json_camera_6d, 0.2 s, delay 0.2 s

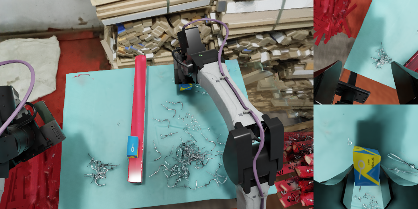R 103 -90 797, -4 -11 99, 100 -6 3, 41. L -289 97 556, -24 -2 97, 85 -48 20, 87. Camera 764, -1 -38 -92
{"right": {"position": [0.103, -0.090, 0.797], "rotation": [-0.060, -0.992, -0.108, 0.998, -0.063, 0.029], "gripper": 0.041}, "left": {"position": [-0.289, 0.097, 0.556], "rotation": [-0.461, -0.878, -0.132, 0.854, -0.479, 0.203], "gripper": 0.087}}

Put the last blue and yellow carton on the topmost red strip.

{"right": {"position": [0.035, -0.064, 0.695], "rotation": [0.008, -0.992, -0.128, 0.999, 0.003, 0.039], "gripper": 0.031}, "left": {"position": [-0.289, 0.097, 0.556], "rotation": [-0.460, -0.878, -0.133, 0.854, -0.479, 0.203], "gripper": 0.087}}
